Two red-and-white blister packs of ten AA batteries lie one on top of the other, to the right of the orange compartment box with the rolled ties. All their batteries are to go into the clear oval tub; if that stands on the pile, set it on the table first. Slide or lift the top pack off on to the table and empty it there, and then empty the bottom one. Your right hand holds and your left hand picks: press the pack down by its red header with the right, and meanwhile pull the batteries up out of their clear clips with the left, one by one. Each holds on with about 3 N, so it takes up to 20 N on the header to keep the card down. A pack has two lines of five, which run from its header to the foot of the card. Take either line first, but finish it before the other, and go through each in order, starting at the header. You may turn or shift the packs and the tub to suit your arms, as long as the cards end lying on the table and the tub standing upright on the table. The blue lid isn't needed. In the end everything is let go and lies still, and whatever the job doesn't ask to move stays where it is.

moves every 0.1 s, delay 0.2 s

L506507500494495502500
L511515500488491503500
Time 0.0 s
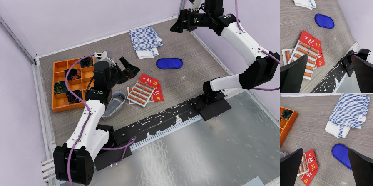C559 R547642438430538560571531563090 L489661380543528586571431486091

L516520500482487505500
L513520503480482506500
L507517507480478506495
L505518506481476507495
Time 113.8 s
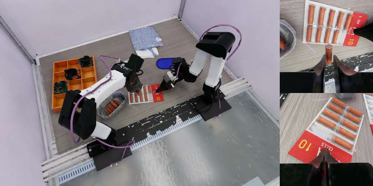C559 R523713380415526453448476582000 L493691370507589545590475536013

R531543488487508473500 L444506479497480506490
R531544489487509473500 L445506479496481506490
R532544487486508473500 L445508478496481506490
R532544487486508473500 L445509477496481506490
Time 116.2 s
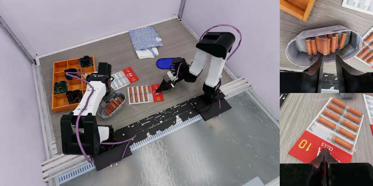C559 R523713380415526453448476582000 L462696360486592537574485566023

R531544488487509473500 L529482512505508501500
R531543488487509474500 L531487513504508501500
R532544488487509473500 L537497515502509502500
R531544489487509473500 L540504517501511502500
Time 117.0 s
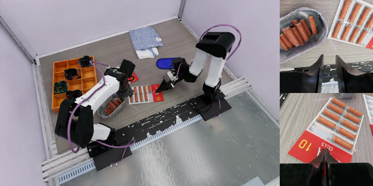C559 R523713380415526454448475582000 L485697363496593536591488540023

R532544487486508473500 L542508527502512501500
R531544487486508473500 L543508525502513501500
R532544487486508473500 L542508525501513501500
R532544486486508473500 L539507522501513500500
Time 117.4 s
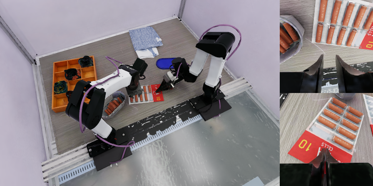C559 R523713380415526454448475582000 L496702369498594533595492529023

R532544486486508473500 L534505519501511499500
R532544486486508473500 L529503515501510499500
R532544487486508473500 L525501512501508499500
R531544488486509473500 L520499510502507499500
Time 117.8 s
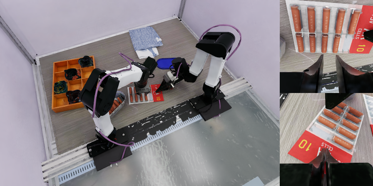C559 R523713380415526454448475582000 L506707374500595531598494518023

R531544488486509473500 L514500507501504499500
R532544487486508473500 L509501504500503499500
R531543488486508473500 L507503503500502500500
R531543488486509473500 L506504503499501500500
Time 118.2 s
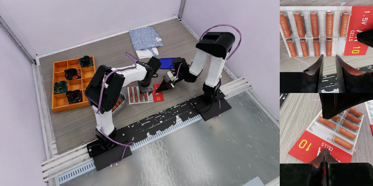C559 R523713380415526454448475582000 L509709375500595530599496514023

R532544486486508473500 L506504503
R532544486486508473500 L506504503500501500500
R531544488486508473500 L506500504
R531544488486509473500 L506498504
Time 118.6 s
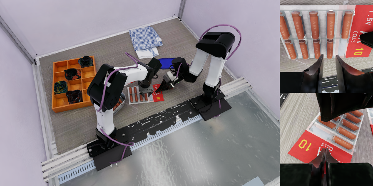C559 R523713380415526454448475582000 L509711375499596527599498513023

R532544487486508473500 L506497504
R532544487486508473500 L506496504
R531543488486508473500 L506496504
R532544486486508473500 L506496504
R532544486486508473500 L505497503
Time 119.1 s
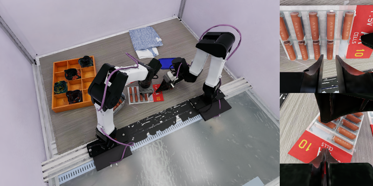C559 R524713380415526454448475582000 L509712375499596527599498513023

R532544486486508473500 L503499502
R532544487486508473500 L500500500
R531544488486509473500
R532544487486508473500
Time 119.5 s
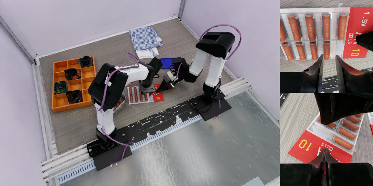C559 R524713380415526454448475582000 L510711376500596529599497512023

R532544487486508473500
R531544488486508473500 L498507498498500501500
R532544487486508473500 L496513497496500503500
R532544486486508473500 L496518496495500504500
R532544486486508473500 L495520495494500504500
R532544486486508473500 L497514497496499502500
R532544487486508473500 L498509499
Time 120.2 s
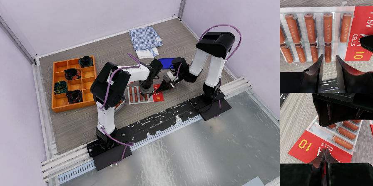C559 R524713380415526454448475582000 L509716374496597524599501512023

R531544488486508473500 L499506500499499501483
R531544487486508473500 L499506500499499501483
R532544487486508473500 L498506499499499501489
R532544486486508473500 L498506499499499501493
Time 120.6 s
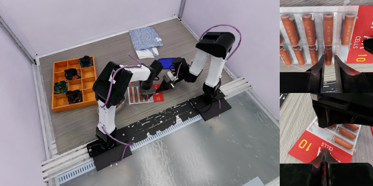C559 R524713380415526454448475582000 L509716375496597523599501512014

R532544487486508473500 L498506499499499501494
R532544486486508473500 L498506499499499501494
R532544487486508473500 L499497501501499499490
R532544487486508473500 L500489503502499498490
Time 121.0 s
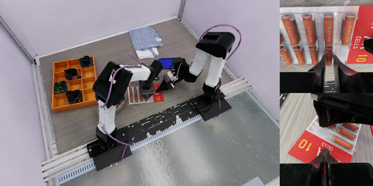C559 R524713380415526454448475582000 L509716375496597523599501512013

R532544487486508473500 L501477503505499496490
R532544486486508473500 L502466503508499494490
R532544486486508473500 L486453498511494492490
R532544487486508473500 L469442492514488490490
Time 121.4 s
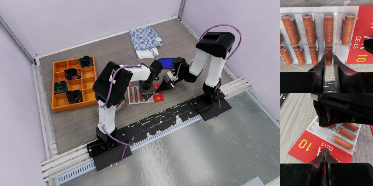C559 R524713380415526454448475582000 L509716375496597524599501512013

R531544488486508473500 L451441484515482490490
R531544487486508473500 L439447480513477492490
R532544486486508473500 L439464478509477496490
R532544487486508473500 L443479477505478499490
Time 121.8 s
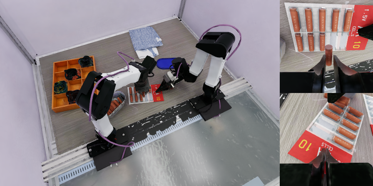C559 R524713380415526454448475582000 L501698373505592540597486521013

R532544487486509473500 L446493476501480501490
R532544487486508473500 L446501475498480502490
R532544487486508473500 L445503475497480503490
R531543488486509473500 L446502474497480503490
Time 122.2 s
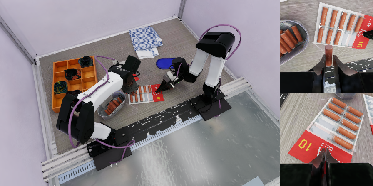C559 R524713380415526454448475582000 L486692368500589545590480538014

R532544487486508473500 L448503474498480502490
R532544487486508473500 L448504473497480502490
R531544488486508473500 L448506472497481502490
R532544486486508473500 L450507472496482502490
